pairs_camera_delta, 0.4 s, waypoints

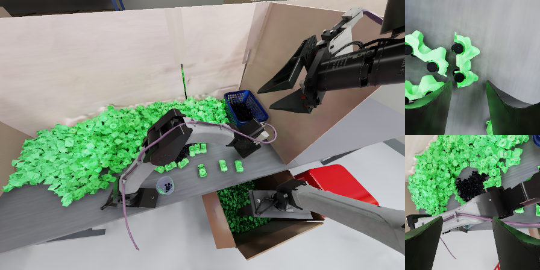R 174 -99 292, -48 -19 86, 74 44 51, 65. L 225 89 620, 56 27 78, 42 72 -55, 46. Camera 569, -2 -61 -79

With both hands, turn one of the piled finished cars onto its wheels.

R: position x=+0 y=+0 z=+0 rotation rx=+0.1 ry=+0.0 rz=+0.0 grip=+1 | L: position x=+15 y=-6 z=+5 rotation rx=+0.0 ry=-0.1 rz=-0.3 grip=-1
